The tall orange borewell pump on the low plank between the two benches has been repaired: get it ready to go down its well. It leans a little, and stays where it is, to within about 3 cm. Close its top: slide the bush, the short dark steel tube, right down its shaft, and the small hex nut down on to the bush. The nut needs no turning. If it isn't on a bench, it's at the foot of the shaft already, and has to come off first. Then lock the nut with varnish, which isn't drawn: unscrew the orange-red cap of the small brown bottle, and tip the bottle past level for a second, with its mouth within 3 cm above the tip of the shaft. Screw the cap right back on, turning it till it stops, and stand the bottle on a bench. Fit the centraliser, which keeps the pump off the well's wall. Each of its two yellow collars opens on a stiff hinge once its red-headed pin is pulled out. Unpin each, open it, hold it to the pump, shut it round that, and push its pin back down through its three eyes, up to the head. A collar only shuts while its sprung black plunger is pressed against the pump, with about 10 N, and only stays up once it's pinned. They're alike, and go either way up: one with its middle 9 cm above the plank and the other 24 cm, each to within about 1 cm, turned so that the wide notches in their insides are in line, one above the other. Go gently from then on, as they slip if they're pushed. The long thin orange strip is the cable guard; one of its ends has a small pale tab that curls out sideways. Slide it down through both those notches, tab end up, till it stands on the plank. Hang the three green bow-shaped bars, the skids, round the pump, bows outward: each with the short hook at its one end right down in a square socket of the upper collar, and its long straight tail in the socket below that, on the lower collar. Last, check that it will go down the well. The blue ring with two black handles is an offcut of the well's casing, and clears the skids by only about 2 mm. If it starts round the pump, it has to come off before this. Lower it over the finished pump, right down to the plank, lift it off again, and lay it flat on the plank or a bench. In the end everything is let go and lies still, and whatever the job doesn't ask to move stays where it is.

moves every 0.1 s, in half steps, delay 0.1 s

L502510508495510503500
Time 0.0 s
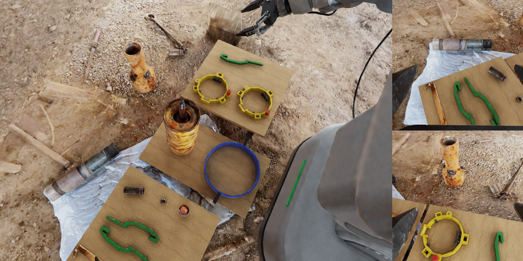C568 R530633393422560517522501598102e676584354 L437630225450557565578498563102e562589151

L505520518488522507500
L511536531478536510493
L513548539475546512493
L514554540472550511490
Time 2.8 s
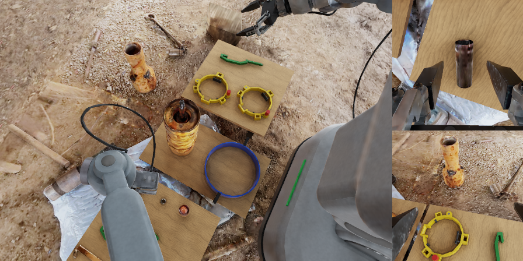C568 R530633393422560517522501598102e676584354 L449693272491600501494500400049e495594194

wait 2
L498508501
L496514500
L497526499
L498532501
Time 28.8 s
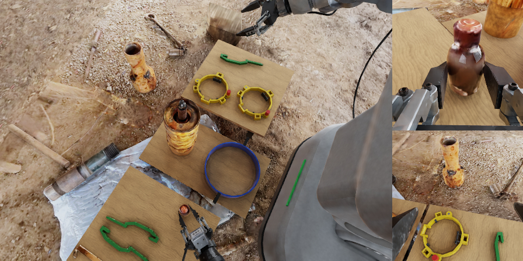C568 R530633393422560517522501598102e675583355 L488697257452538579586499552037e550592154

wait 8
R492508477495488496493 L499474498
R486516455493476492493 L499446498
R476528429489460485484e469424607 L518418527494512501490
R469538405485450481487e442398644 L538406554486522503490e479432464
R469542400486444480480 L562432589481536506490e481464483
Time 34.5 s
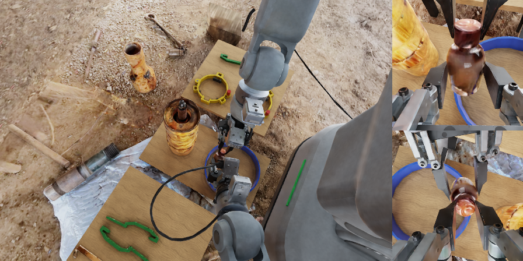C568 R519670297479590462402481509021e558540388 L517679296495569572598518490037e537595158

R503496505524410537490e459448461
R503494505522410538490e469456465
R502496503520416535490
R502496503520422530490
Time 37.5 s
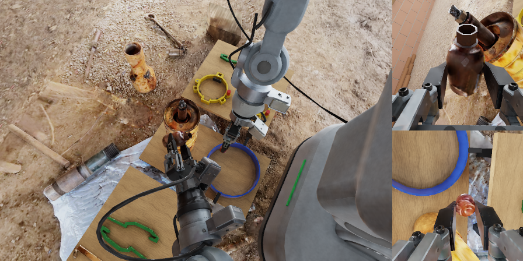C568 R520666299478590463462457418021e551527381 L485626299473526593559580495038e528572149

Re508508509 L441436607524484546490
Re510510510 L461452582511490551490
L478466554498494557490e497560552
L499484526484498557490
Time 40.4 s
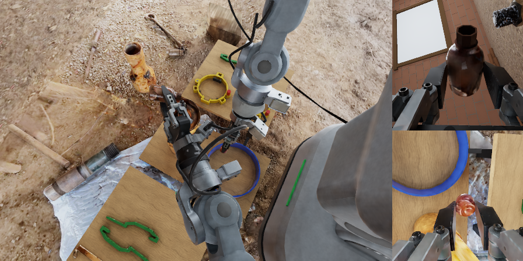C568 R520666299478590463463457418021e552528383 L478613320459500591475596489037e528597164

L486502496524498445490
L486502496526498444490
L484506493523498443490
L505522465511502443490
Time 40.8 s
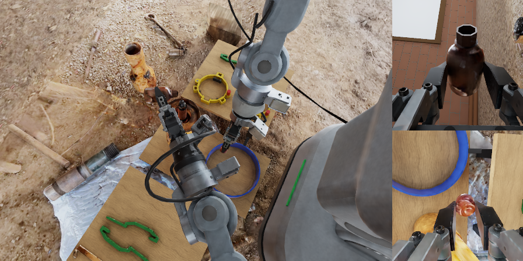C568 R520666299478590463463457418021e552528383 L476613320459501591515599506037e532597163

L522536437499508445490
L544548411486514448490
L554552398478516453490
L563566400474514455490e479360438
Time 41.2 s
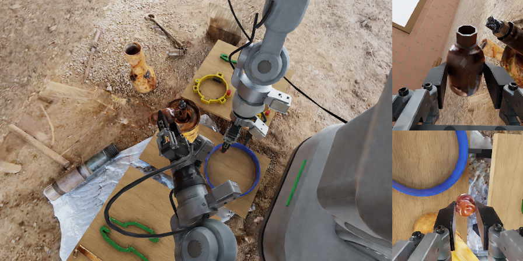C568 R520666299478590463463457418021e552528383 L481621306468518593554584502037e532584153

L566576410476512454490e474376462
L568594434476506454490
L565610452475502457490
L565618477477496460490
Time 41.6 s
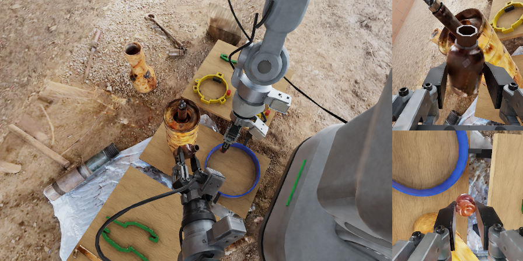C568 R520666299478590463463457418021e552528383 L494638290484542590578561486037e529565146

L561624493478490466490
L558618513482488469490
L555620519482486469490
L552620523481486471490e554602545
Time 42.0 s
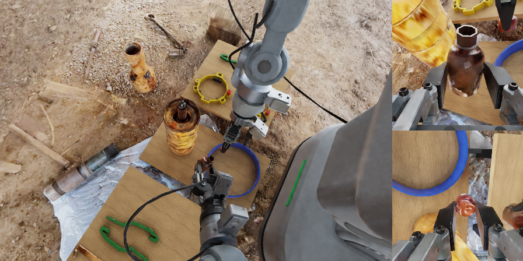C568 R520666299478590463463457418021e552528383 L506663289490558581592537484037e536580149

L554622522481486471490e550596552
L543570524488488479490
L534520524490494487490
L519486521496498493490
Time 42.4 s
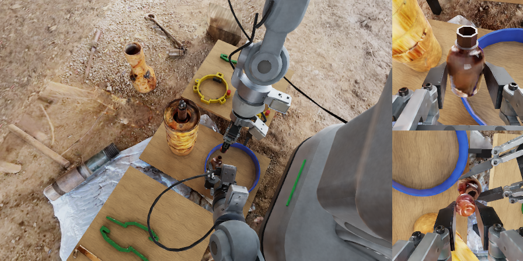C568 R520666299478590463463457418021e552528383 L515682293494568573598520490037e544596158

L513474518
L506486506
L503494501
hold
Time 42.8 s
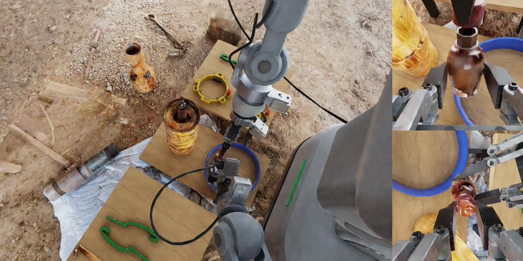C568 R520666299478590463463457418021e552528382 L517679296494569572598518491037e544597159

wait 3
R500502500
R499502498501500497490
R497506495
R493510492
R497512495
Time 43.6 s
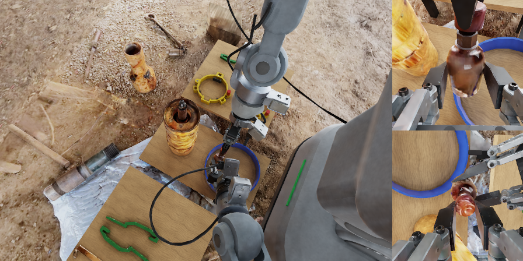C568 R520667298480591463462458418021e552529382 L517679296495569572598518490037e544597159

R495512496
R496510498e503518505
R497508499e507518508
hold
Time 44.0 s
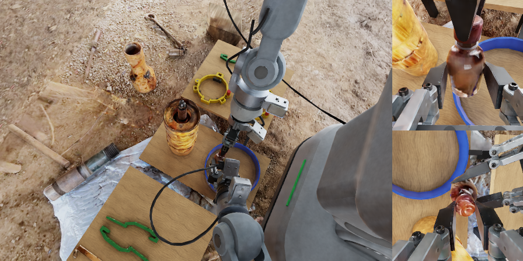C568 R520669297479591463462458418021e551532382 L518679296495569572598517490037e544597159

hold
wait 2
R498500501493536483490
R497502499484574468490
R498506497480588465490
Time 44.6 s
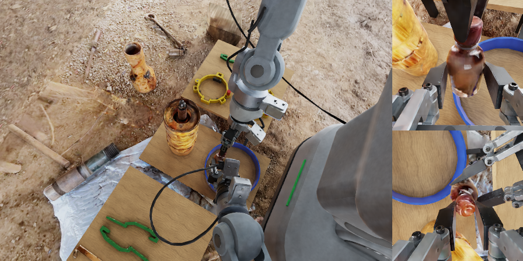C568 R520669297480591463444459428021e554536385 L517679296495569572598517490037e544597159

R498508497480588465490e564586544
R498510497480588465490e567590538
R497510495479590464490
R498508497479588464490
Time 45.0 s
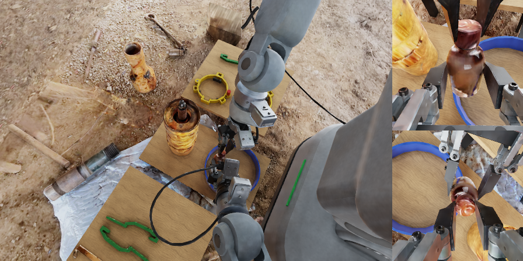C568 R519670296480591463405473486021e566551392 L517680296495569572598517490037e544597159

R499506498480588465490 L499498503
R497502499480590465490 L500496504
R500502500479588464490 L502496503
R500502500481588463490e518524499 L502496503
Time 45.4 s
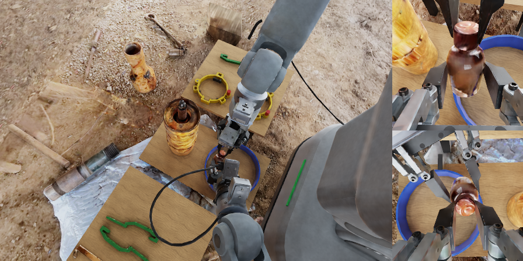C568 R520671296480590462414503552021e579567395 L517680295495569572598517490037e544597159

R498504501482586464490e523534496 L500496504
R500504500482588464490 L500496504
R500502500482590464490 L503496505
R500502500489550481490 L503494505
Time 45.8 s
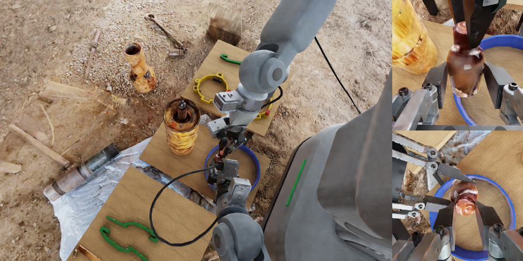C568 R520671296480591462468530590022e584573394 L517680295495569572598517490037e544597159

R497502499497512495490e500500500 L502494503
Re492492502 L501494506
L501494506
R500500500 L503496505
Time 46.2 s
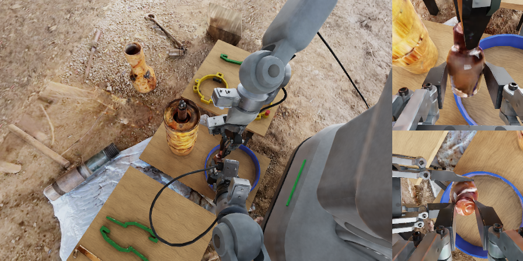C568 R520671295480590462482535592021e586576394 L517680295495569572598518490037e544597159

L503496505
L503494505
L503494505
L503496505
L503496505
L503496505
L503496505
L503496505
L503496505
L503496505
L503496505
R500500500500500500521 L503496505
R500500500500500500521 L503496505
R500500500500500500518e486482503 L502496503
R502498499500500500506e486482503 L497510490
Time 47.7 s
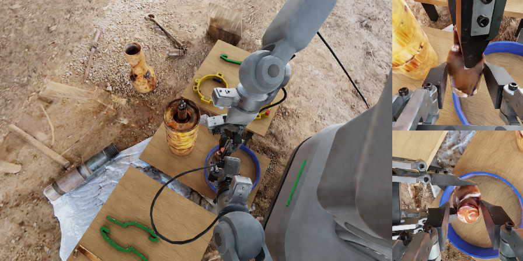C568 R519671296480591462483535592038e586575394 L518678297495568573598518490037e544598159

R512448521 L497510490
R523400540 L496510489
R509422527 L487522473500496500490
R499470505e493456511 L475532457503490501490
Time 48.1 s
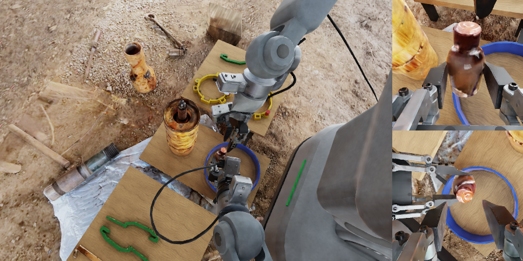C568 R522661300481591463484534592041e589567398 L518678297495567574598518491037e545597158

R503498498e477462504 L451534415510476497490
L439524390518468495490
L431528371516464496490
R501498497e482474501 L433526375518464495490
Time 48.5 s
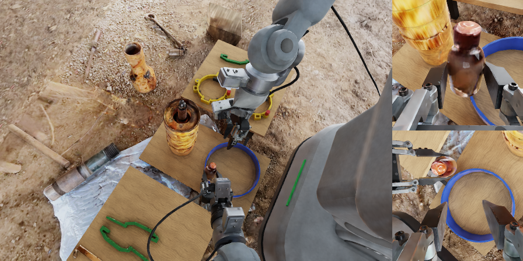C568 R522659301480591463483534592041e587561399 L508679284483556581598515510037e550589152

R501498497e478468501 L435524374518464495490
L431524371518462495490e548480487
L436528375518464495490e549496497
L439530381517466493490
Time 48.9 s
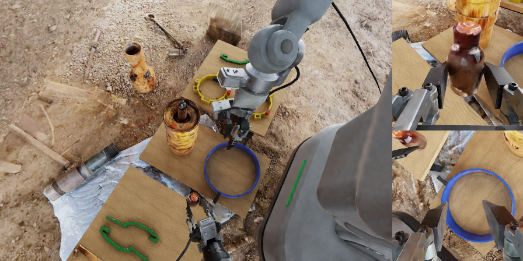C568 R522659301480591463483534592041e584557399 L494680262463542583593507537037e557584148

Re483474498 L455558408510476494490
Re478470498 L471580436503484498490e533558538
L487578466499492498490e531560542
L492566477
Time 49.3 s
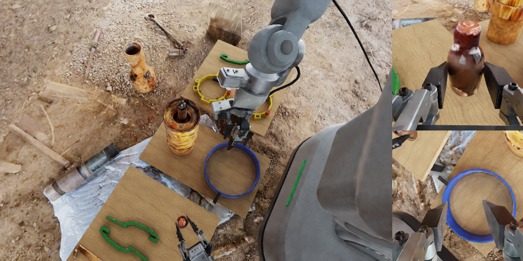C568 R522659301480591463483534592041e582554399 L487690248452535580586500551037e564590152

L491542484
Re487480498 L499528489
Re487480498 L502516492e512510509
L501510493e513508506
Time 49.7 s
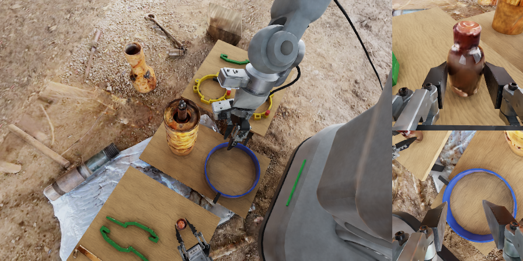C568 R522659301480590462483535592041e581552399 L486696247451536580585500552037e566596156

L498508488
L500510488
L503510489
L503510489
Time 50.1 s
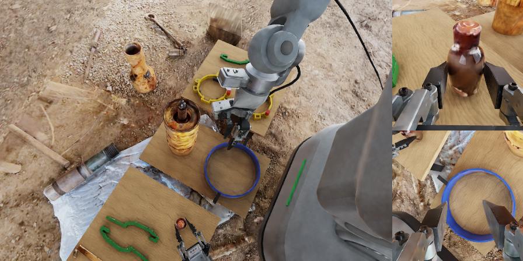C568 R522659301480591463483534592041e581551399 L486696247451535580585500552037e567597157

L503510489
L503510489
L501508490
L501508490
L502508492
L502508492
L502508492
L502508492
L502508492
L502506492
L503506494
R515506519500498504500 L501506495
R532514537502496508500 L501506495
R560528565504494511500 L501506495499500498514
R578534580503492514500 L501506495499500498513e517506509
R590538589505494513500 L501506495499500498523e520508511
